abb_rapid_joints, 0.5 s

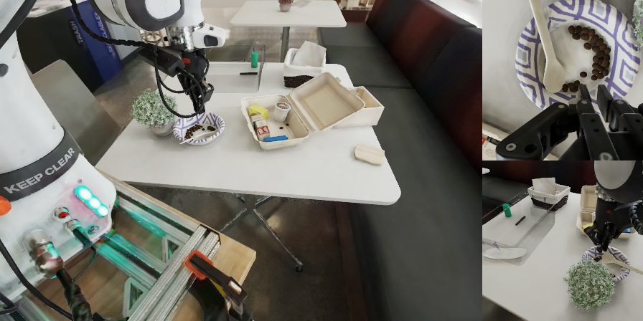R joints 18 15 -11 -156 18 171 6, 387 18 82, 0 0 -100, 29 96 0, 15. Camera -55 -382 433, 62 37 -69, 49 -87 -3
MoveAbsJ [17.8,14.6,-11.0,-156.5,17.8,170.8,5.9], vmax, fine, tool0;
g_MoveTo 15.3;

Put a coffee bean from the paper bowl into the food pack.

MoveAbsJ [9.8,25.4,-1.9,-152.9,23.2,178.3,4.8], vmax, fine, tool0;
g_MoveTo 14.8;
